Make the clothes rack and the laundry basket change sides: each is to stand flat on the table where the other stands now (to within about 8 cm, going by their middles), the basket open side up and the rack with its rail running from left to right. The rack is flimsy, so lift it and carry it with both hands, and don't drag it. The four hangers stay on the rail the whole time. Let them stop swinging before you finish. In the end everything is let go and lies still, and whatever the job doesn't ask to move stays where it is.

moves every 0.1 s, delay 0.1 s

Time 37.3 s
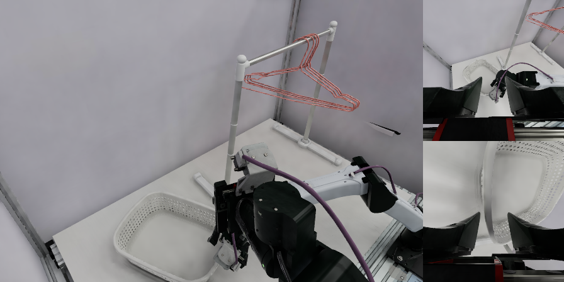C537 R505693372441579485424451542066 L510608351468517593595499533056

R507509498500500496500
R506506498500500497500
R504503498
R503502497
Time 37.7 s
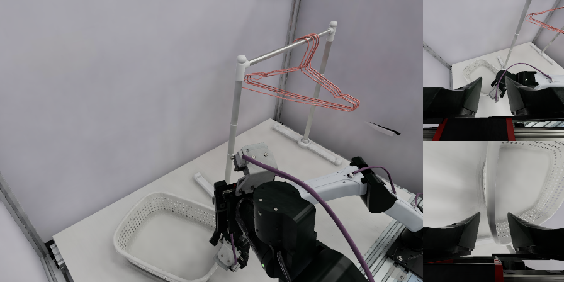C537 R507695373443581485423453543066 L510608351468517593595499533056

R502501497
R501501498
hold
hold
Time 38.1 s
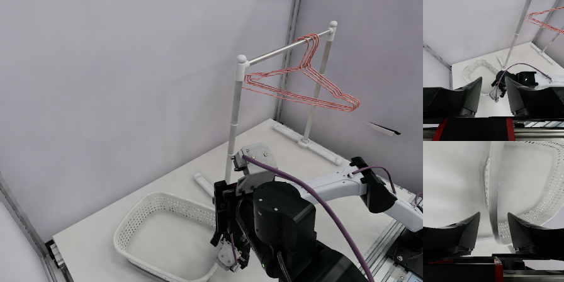C537 R507696373444581485422454543066 L510608351468517593595499533056

hold
R502493500
R504487500
R509473499
R513458499
R515443499
R516429498499500504500
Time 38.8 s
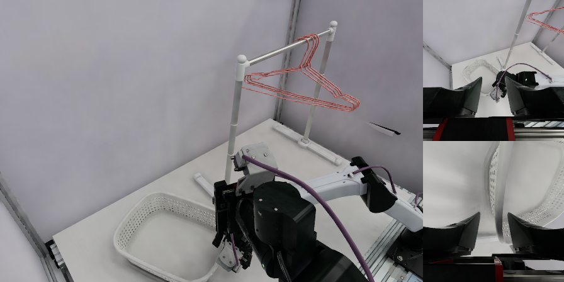C537 R511695373448584486420457543066 L510608351468517593595499533056

R512432497499499506500
R508440497499499506500
R503454496499499506500
R500464496499499505500
